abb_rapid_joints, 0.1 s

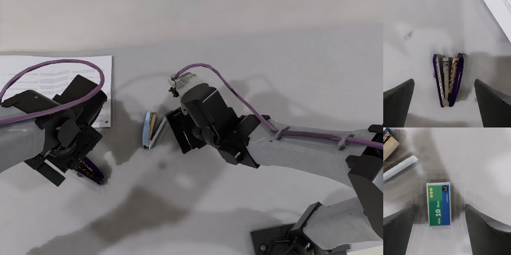R joints 37 90 39 1 9 10, 291 -113 18, 60 27 -75, 41 -91 0, 63. L joints -38 97 63 -55 -19 -82, 245 150 45, 23 25 -94, 71 -71 -2, 78. Camera 7 -7 715, 38 -15 -91, -18 -98 8
T_ROB_R: MoveAbsJ [37.3,89.5,38.6,1.5,9.0,10.0], vmax, fine, tool0;
T_ROB_R: g_MoveTo 63.1;
T_ROB_L: MoveAbsJ [-37.7,96.6,63.3,-54.8,-19.5,-82.2], vmax, fine, tool0;
T_ROB_L: g_MoveTo 78.2;

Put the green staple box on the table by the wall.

T_ROB_R: MoveAbsJ [36.9,90.4,37.7,3.1,7.9,9.1], vmax, fine, tool0;
T_ROB_R: g_MoveTo 62.2;
T_ROB_L: g_MoveTo 77.6;
